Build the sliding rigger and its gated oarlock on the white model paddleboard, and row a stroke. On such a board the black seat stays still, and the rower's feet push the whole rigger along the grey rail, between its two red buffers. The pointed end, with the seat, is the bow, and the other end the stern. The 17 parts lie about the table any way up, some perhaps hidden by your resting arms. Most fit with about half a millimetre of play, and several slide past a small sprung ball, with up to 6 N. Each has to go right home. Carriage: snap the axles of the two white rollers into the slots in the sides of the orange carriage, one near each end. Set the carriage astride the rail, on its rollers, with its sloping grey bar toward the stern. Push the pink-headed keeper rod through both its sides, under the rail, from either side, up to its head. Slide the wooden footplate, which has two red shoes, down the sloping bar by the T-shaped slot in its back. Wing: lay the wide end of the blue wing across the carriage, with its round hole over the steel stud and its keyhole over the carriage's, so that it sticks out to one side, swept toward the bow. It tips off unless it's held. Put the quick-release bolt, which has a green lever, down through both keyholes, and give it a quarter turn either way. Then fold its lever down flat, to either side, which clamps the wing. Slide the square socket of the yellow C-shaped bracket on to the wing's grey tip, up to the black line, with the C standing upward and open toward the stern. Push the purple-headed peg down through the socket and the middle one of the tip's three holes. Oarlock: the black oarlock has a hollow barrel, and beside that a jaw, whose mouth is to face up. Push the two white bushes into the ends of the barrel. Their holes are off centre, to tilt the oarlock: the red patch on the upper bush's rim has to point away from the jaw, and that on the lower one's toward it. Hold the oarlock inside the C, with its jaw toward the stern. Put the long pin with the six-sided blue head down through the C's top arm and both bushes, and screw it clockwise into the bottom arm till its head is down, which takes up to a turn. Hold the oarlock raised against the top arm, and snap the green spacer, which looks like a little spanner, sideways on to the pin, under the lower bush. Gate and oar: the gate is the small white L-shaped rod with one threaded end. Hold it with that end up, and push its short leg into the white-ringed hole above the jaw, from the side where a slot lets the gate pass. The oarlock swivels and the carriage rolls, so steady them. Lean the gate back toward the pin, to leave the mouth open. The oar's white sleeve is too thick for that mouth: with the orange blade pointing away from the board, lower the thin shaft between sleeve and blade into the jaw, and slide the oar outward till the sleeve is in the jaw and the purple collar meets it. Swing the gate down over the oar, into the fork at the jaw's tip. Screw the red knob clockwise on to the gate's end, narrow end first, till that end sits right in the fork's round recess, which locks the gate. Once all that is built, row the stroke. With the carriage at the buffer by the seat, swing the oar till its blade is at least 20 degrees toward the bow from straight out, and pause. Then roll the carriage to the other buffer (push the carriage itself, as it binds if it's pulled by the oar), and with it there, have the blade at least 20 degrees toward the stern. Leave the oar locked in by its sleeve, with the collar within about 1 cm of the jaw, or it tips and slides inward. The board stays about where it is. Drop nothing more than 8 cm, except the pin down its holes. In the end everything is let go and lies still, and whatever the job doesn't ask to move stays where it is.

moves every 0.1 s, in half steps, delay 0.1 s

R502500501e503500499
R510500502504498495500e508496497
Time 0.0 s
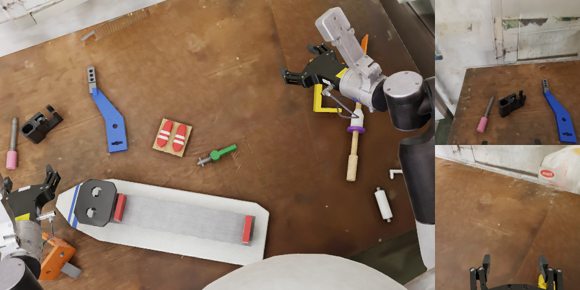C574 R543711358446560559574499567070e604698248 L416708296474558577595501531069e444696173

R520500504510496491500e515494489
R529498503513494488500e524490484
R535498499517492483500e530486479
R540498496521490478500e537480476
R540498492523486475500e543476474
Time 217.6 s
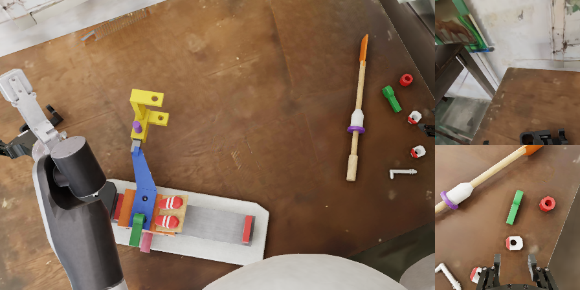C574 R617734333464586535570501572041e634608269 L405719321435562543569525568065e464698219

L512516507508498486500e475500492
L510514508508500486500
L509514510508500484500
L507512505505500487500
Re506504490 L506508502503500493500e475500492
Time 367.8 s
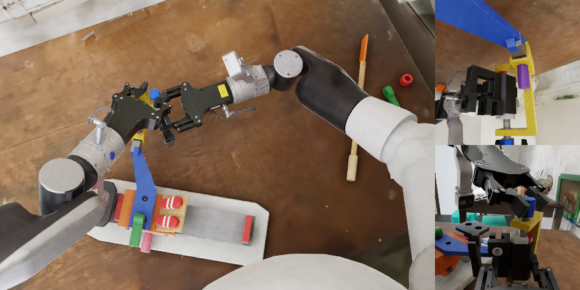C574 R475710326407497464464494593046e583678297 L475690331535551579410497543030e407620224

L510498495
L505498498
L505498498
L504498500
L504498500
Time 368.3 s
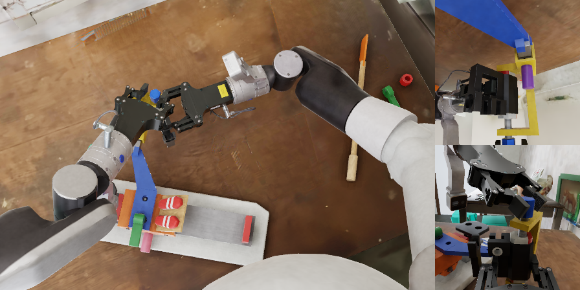C574 R475710326407497464464494593046e583678297 L476689330531551580408497538030e408620225

L504498500
L504498500
L504498500
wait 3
L501500498502502501500
L501498496
L500500496500500500495
L498500499500500500495
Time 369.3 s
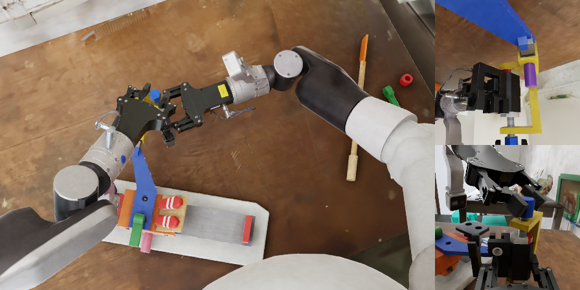C574 R475710326407497464464494593046e583678297 L477689330532550580408496539028e408620225

L496500500499498502490
L496500500499498502490
L499498502502500501490
L499498502502500501491
L499498502500500500495
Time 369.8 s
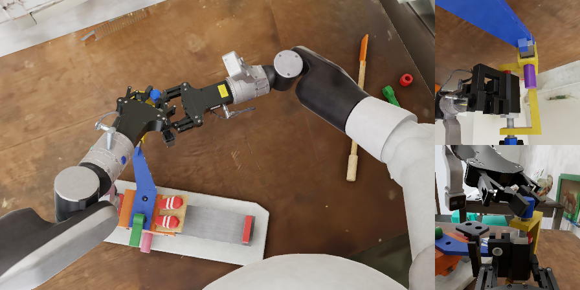C574 R475710326407497464464494593046e583678297 L477689330531550581408496538019e408620225

L499498502500500500495
L499498502502500501495
L500498500502500501505
L500500500500516500500
L500500500500530500500
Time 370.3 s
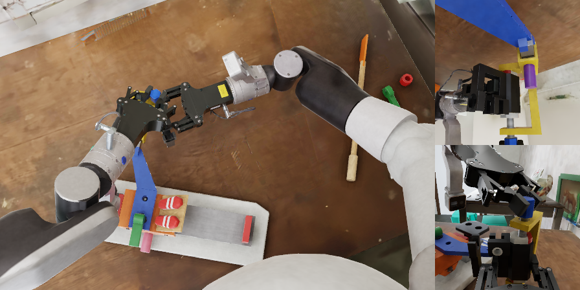C574 R475710326407497464464494593046e583678297 L477689330535550579410496543019e408620225

L498498499498534499500
L498498499498534499500
L497500501499534502500
L497500501499534502500
L497500501500534500500
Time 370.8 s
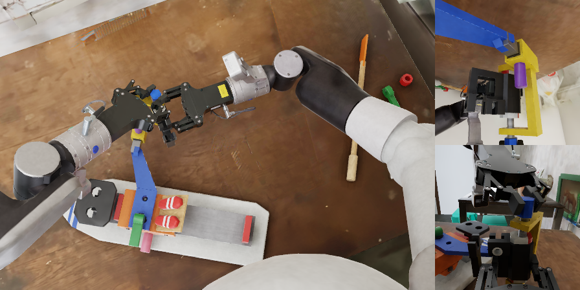C574 R475710326407497464464494593046e583678297 L477689329559551563428497570019e408620226

L499500502500534500500
L499502502498534499500
L499502502498534499500
L499504502499534502500
L499504502499534502500
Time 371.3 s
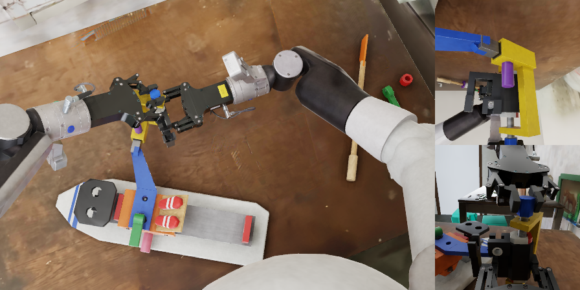C574 R475710326407497464464494593046e583678297 L477689329575551542452499588019e412622232

L499504502500534500500
L499504502498534499500
L499504502497534501500
L499506502499532502500
L499506502500518500500
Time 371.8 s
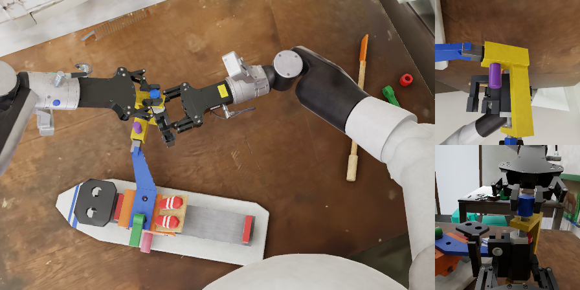C574 R475710326407497464464494593046e583678297 L477689328585551515483500598019e421628244

L499506502
L499500502
hold
hold
L499500502500500500514
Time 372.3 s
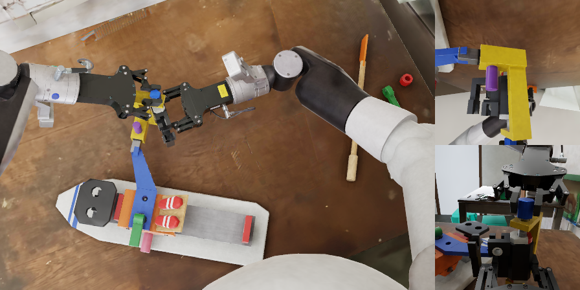C574 R475710326407497464464494593046e583678297 L478690329585551511488500599019e425631247

L499500502500500500512
L500500500500500500508
hold
hold
hold
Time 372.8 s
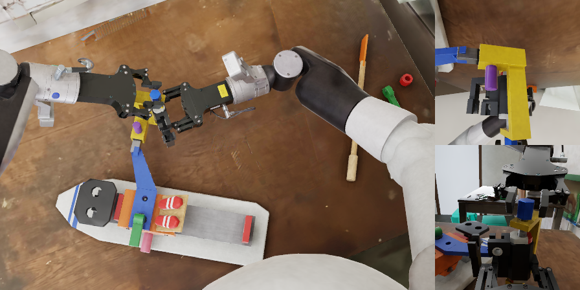C574 R475710326407497464464494593046e583678297 L478690329585551511488500599030e424630246

L498500499500484500500
L499500502502468501500
L493496495501466503500
L494494493499468502500
L495496496500468500500
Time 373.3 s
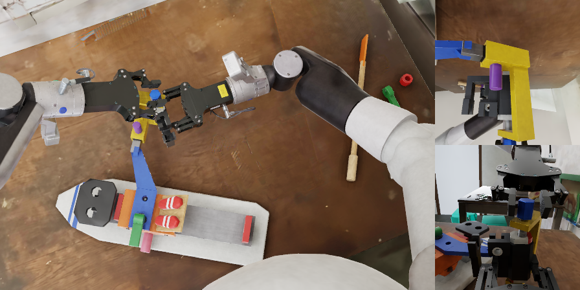C574 R475710326407497464464494593046e583678297 L478690330580551532464499593030e416624238

L497498497502466501500
L497498497502466501500
L498498495500468500500
L497498497500466500500
L497498497502466501500
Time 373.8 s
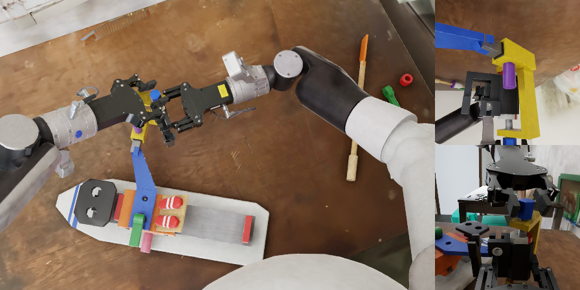C574 R475710326407497464464494593046e583678297 L477690330567551554438498578030e410620229

L498498495502468501500
L500498496500468500500
L501498498500468500500
L501498498502468501500
L501498496502466501500
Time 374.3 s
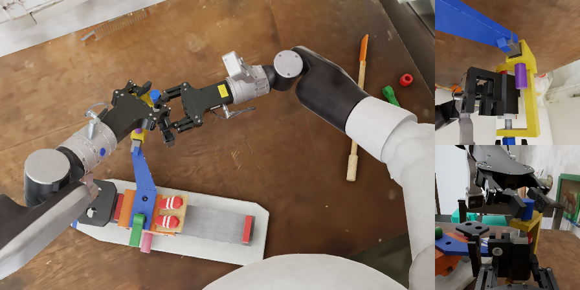C574 R475710326407497464464494593046e583678297 L476689331543550575414496552030e407620224

L504502495500466500500
L509502495500484500500e508496512
L509502495
hold
hold
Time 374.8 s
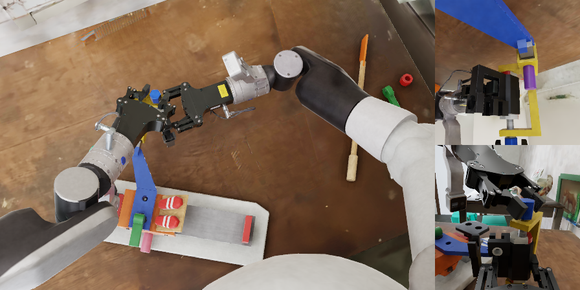C574 R475710326407497464464494593046e583678297 L476690330532550581408496539030e408620226

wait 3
L500500500499500502495
L500500500499500502495
L500500500499500502490
L500502500500500500490
L500502500500500500490
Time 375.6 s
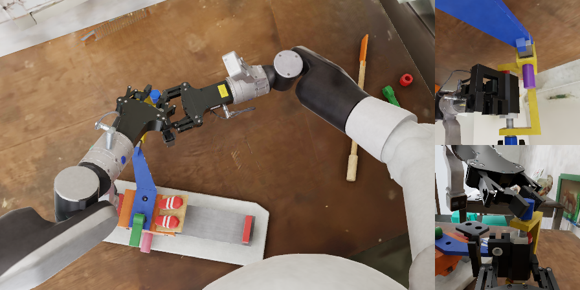C574 R475710326407497464464494593046e583678297 L477689330532550581408495539021e408619226

L500502500500500500491
L500502500500500500491
L500502500500500500495
L500502500500500500495
L500504500500500500495
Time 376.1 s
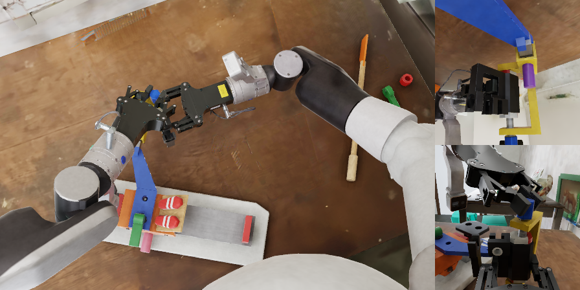C574 R475710326407497464464494593046e583678297 L477689330532550581408495539018e408619226

L500504500500500500505
L501504498497514501500
L501504498497528501500
L497502497498534499500
L496502499498534499500
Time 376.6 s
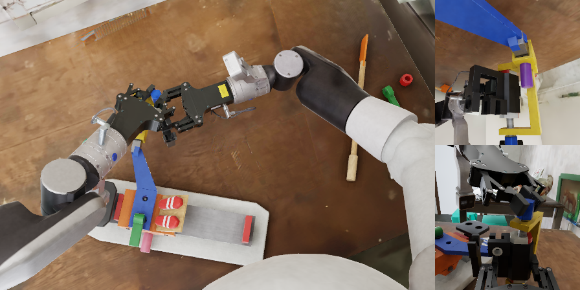C574 R475710326407497464464494593046e583677297 L477689330546550574416496555018e408619225

L496504499497532501500
L498504499497534501500
L498504499497534501500
L498504499498532499500
L498504499498534499500
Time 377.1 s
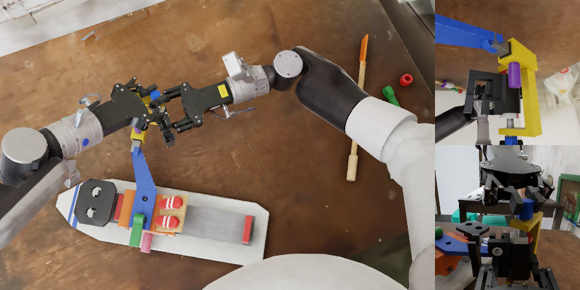C574 R475710326407497464464494593046e583678297 L477689329567551555438497578018e410619228

L497506501497534501500
L499506502499534502500
L499506502500534500500
L499506502498532499500
L499506502497532501500
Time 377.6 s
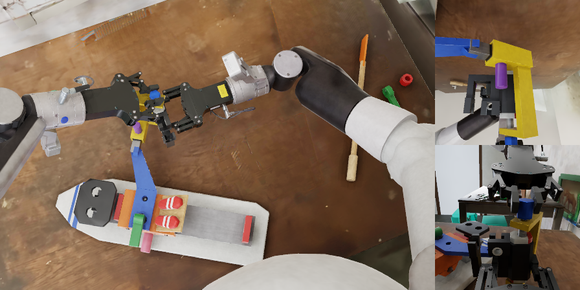C574 R474710326407497464464494593046e583678297 L477689329580551532464498593018e415623237

L499506502497534501500
L499506502497534501500
L501506503500518500500
L500506504
hold
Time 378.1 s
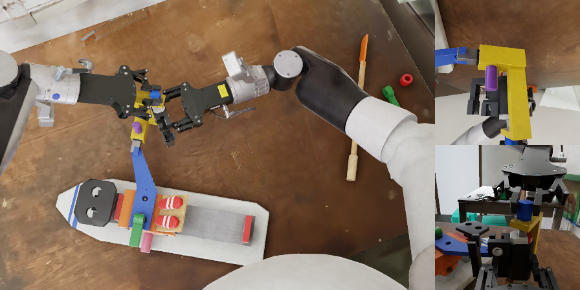C574 R475710326407497464464494593046e583678297 L478690329585551511488499599018e425630247

hold
hold
L499502502500498500514
L500502500500498500513
L499502497498500499509
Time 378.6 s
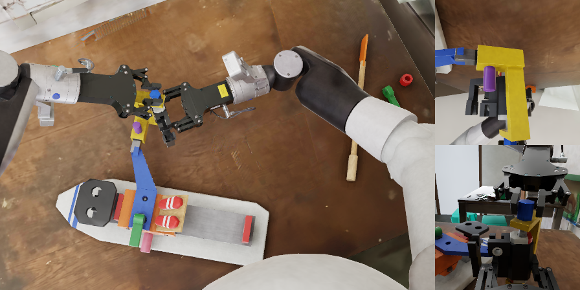C574 R475710326407497464464494593046e583678297 L478690329585551512487498599029e425630247

hold
hold
hold
hold
L502496501500486500500
L501496503502470501500
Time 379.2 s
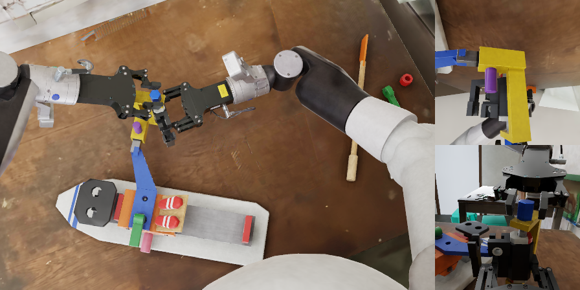C574 R475710326407497464464494593046e583678297 L478691330585551515483499598030e423629245

L495494496501466503500
L496494494502468501500
L497496497502468501500
L495496496502466501500
L498494495502466501500
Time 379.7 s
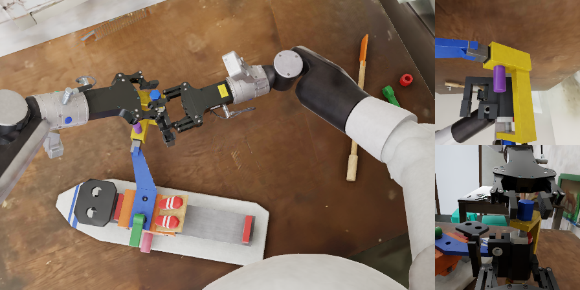C574 R475710326407497464464494593046e583678297 L478691330576551540455497589030e414622235

L498496495500466500500
L500496496500468500500
L500496496502468501500
L499496497502466501500
L501496496502466501500
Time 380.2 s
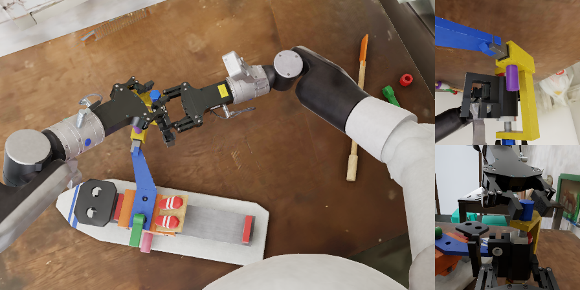C574 R475710326407497464464494593046e583678297 L476691331556551565426496567030e409619226

L503494497502468501500
L503494497503468499500
L501496498503468499500
L504500495501468498500
L509500495500482500500
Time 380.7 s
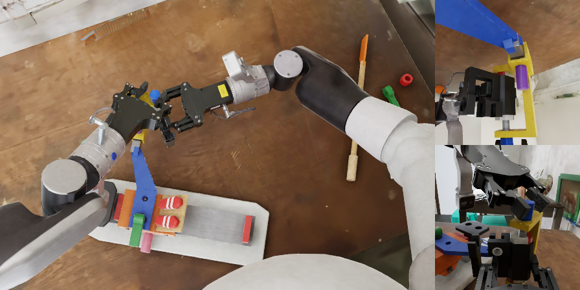C574 R475710326407497464464494593046e583678297 L475690331532550580408495540030e408619225

L510500495
hold
hold
hold
L501498498501500498500
L499498497
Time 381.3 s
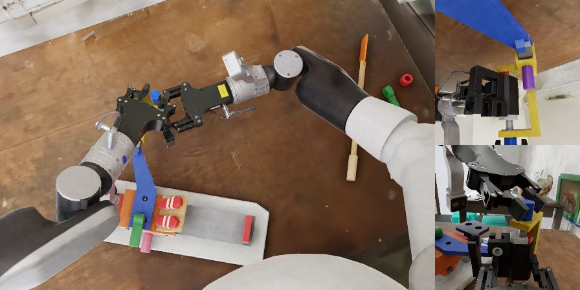C574 R475710326407497464464494593046e583678297 L476690330531550581408495538030e408620226

L497498497501500498495
L499498497501500498495
L498500499501500498490
L500500500501500498490
L497500501500500500490
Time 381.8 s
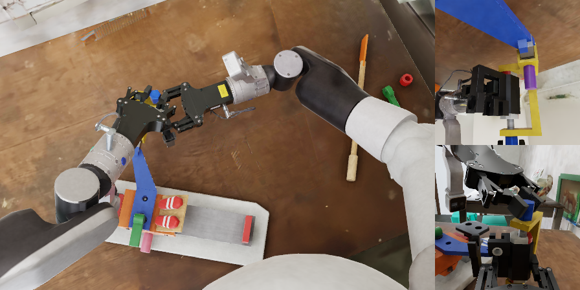C574 R475710326407497464464494593046e583678297 L477690330532549581408496539019e408620225

L497500501500500500491
L497500501500500500492
L497500501500500500495
L497500501500500500495
L497500501500500500505
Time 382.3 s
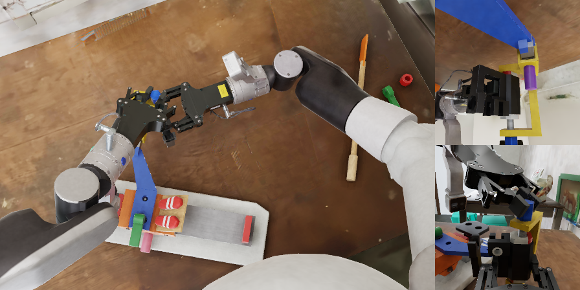C574 R475710326407497464464494593046e583678297 L477690330532549581408496539018e408620225

hold
L498502499500514500500
L500502500500530500500
L498500499497534501500
L498500499497534501500
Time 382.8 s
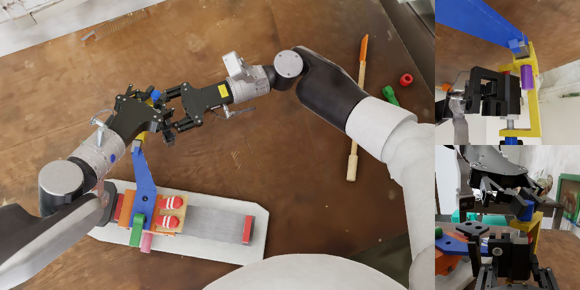C574 R475710326407497464464494593046e583678297 L477690330544549575415497552018e407620224

L498502499500534500500
L497502501500532500500
L497502501499532502500
L499502502499534502500
L499504502498534499500
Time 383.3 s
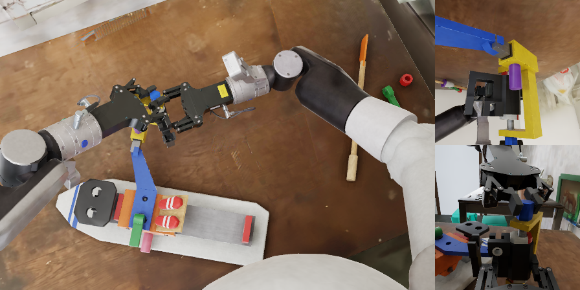C574 R475710326407497464464494593046e583678297 L477690329567550554438497579018e409620228

L499504502498534499500
L499504502500534500500
L501504503500534500500
L501504503499534502500
L501504503499534502500
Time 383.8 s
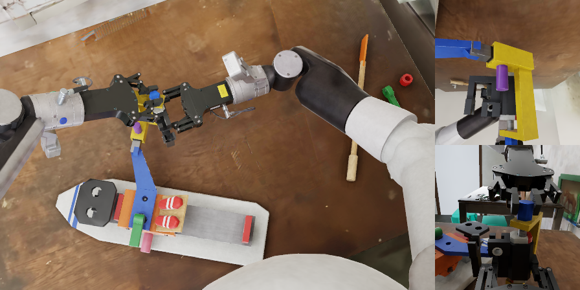C574 R475710326407497464464494593046e583678297 L477690329581550529467499594018e416625238

L501504503500534500500
L501504503500532500500
L500504504500518500500
L500504504
hold
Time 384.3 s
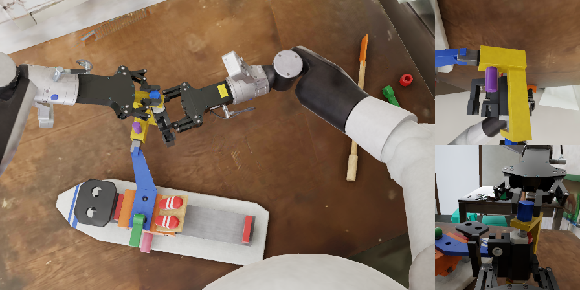C574 R474710326407497464464494593046e583678297 L477690329586550511487500599018e425631247

hold
hold
L502502501500500500514
L500502500500500500513
L500500500500500500509
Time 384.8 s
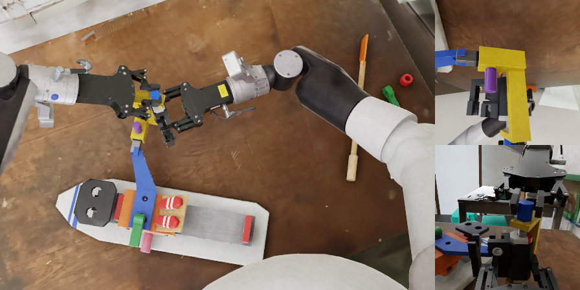C574 R475710327407497464464494593046e583678297 L477690329586550511487499599025e425631247

hold
hold
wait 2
L502500501500486500500
L501498503500470500500
L495494496499466502500
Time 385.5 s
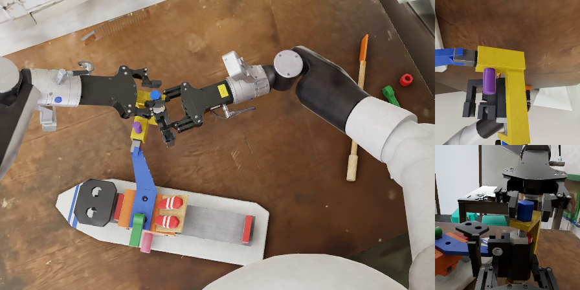C574 R475710326407497464464494593046e583678297 L478691330584550521476499597030e421629243

L496494494501468503500
L498494493502468501500
L500496496500466500500
L500496496500466500500
L500496494500468500500
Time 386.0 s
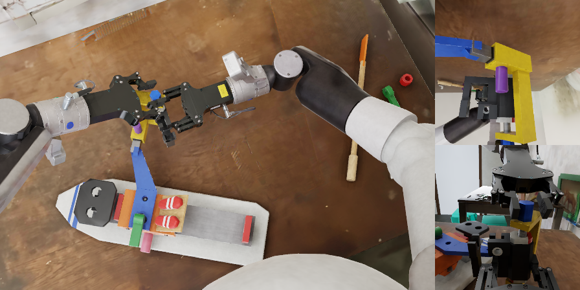C574 R475710326407497464464494593046e583678297 L477691331573551545448498586030e412622232

L500496494500468500500
L501496496500468500500
L501496496501466498500
L503496497501466498500
L504496495500468500500
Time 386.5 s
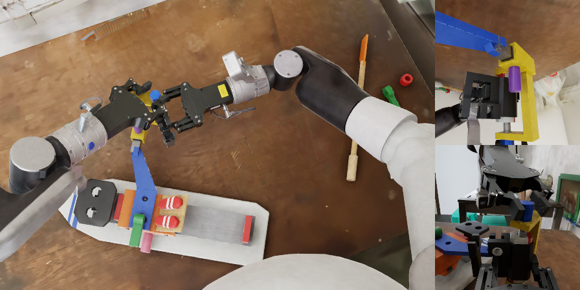C574 R475710326407497464464494593046e583678297 L476691331552550569421497562030e408620225

L503494497502468501500
L503496497502468501500
L506498496500468500500
L508500497501482498500
L510498497
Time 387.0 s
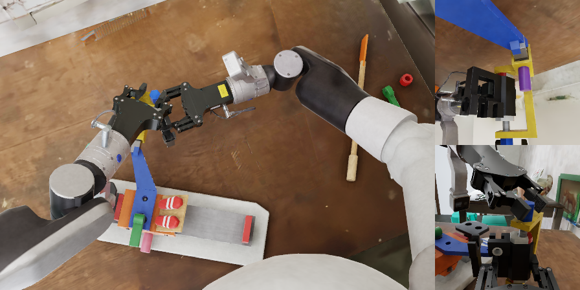C574 R475710326407497464464494593046e583678297 L476690331531550581408496538030e408620225

hold
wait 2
L503500497
L503500497501500503500
L503500499501500503495
L503500499500502500495
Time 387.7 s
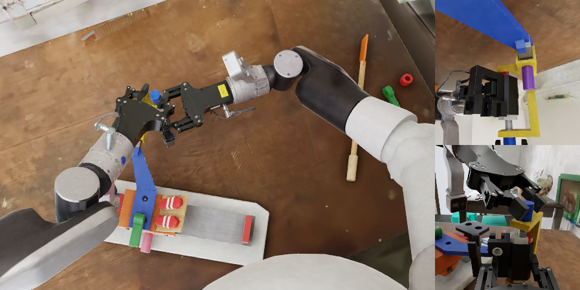C574 R475710326407497464464494593046e583678297 L476690330531550581408495538029e408621226

L502500501500502500490
L497500501500500500490
L497500501500500500490
L497500501500500500491
L498500499500500500492
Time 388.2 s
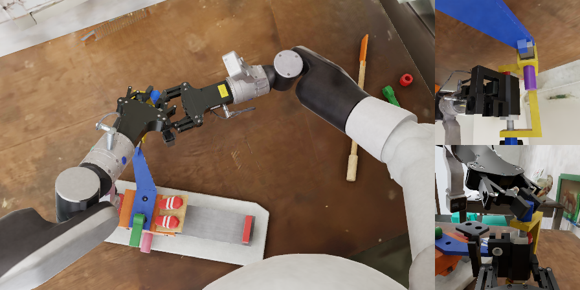C574 R475710326407497464464494593046e583678297 L477690330532550581408495539018e408621226

L498500499500500500495
L498500499500500500495
L498500499500500500505
L500502500
L500502500499516502500
L500500500499532502500
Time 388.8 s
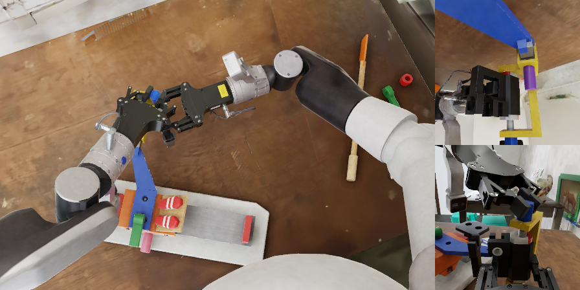C574 R475710326407497464464494593046e583678297 L477690330536549579410495543018e408620225

L498500499498534499500
L498500499498534499500
L498500499499536502500
L499502502499536502500
L499502502498536499505
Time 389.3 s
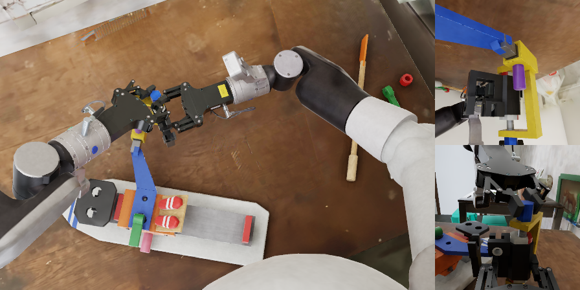C574 R475710326407497464464494593046e583678297 L477690329558550564427496569019e408620225

L499502502498536499500
L499502502500534500500
L501502503500534500500
L501502503499536502500
L503502503499536502500
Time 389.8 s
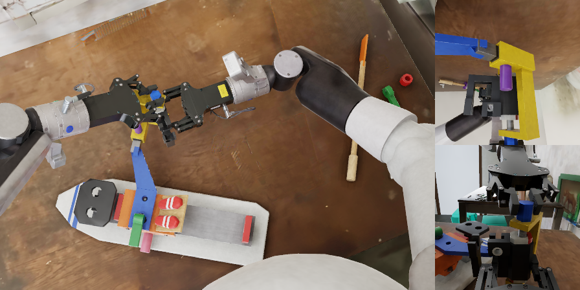C574 R475710326407497464464494593046e583678297 L477690329577551538457498590020e413623234

L503502503500536500500
L504502501498536499500
L505502504498520499500
L507502505
L506502502
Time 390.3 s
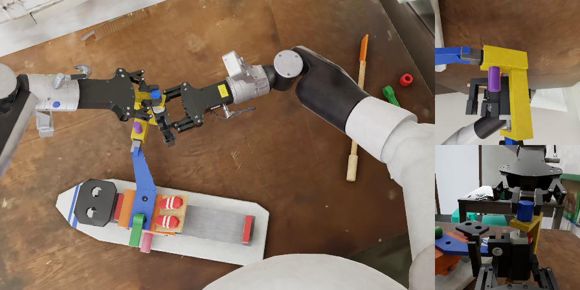C574 R475710327407497464464494593046e583678297 L477690329584551519479499598019e421627243

L506502502
L504500501
L504500501
L506500502
L506500502
L504500501
L504500501
L504500501
L504500501
L506502502
R500500500 L504500501501500498514
R501502498499500502490 L504500501501500498512
L504500501500500500508
hold
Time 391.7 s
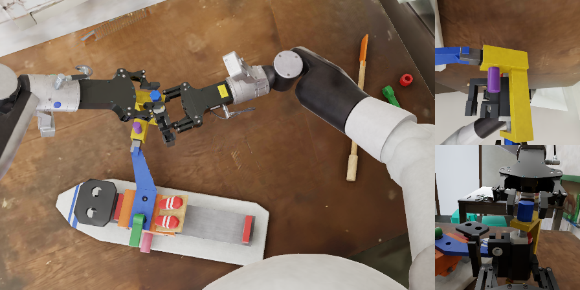C574 R475710326407496464464494593046e583678297 L477690329584551519479499598030e421628243

L492494499
L482488497
L469480496
L465478497
L467478498
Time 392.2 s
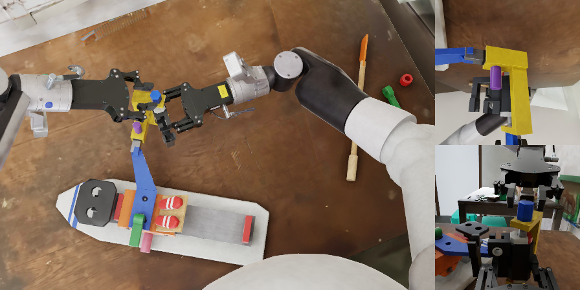C574 R475710326407496464464494593046e583678297 L473688328584551518479499598030e419627242

L473480498
Re500492506 L485486500
Re500492506 L493494502
R500502500501500498514 L497496501
L497496501
